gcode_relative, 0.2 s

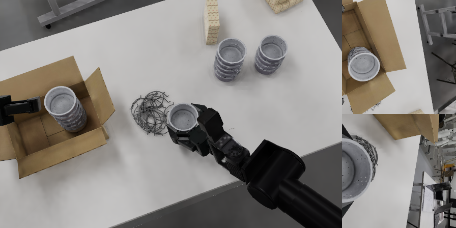R 510 -83 67, 80 41 -43, 46 -89 0, 77. L 581 268 243, 42 -39 -82, -33 -91 26, 107. Camera 152 48 1105, 34 -10 -94, -28 -96 0

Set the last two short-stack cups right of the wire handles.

T1 G91 G1 X18.5 Y-17.7 Z-1.4 A0.0 B-0.1 C-1.9 S65.7
